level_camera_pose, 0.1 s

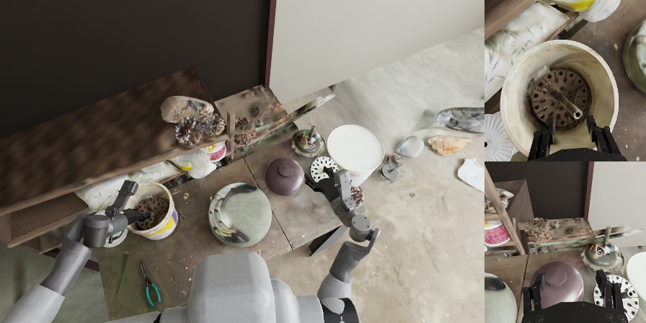R 256 934 471, -35 25 90, 93 -1 37, 72. L -392 978 339, 13 85 51, 97 0 -25, 45. Camera 1210, -2 87 49, 100 2 0
R564733368465525590593499537072 L402744335513585551597500475045

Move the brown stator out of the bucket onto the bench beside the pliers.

L402745335514585551597500474046
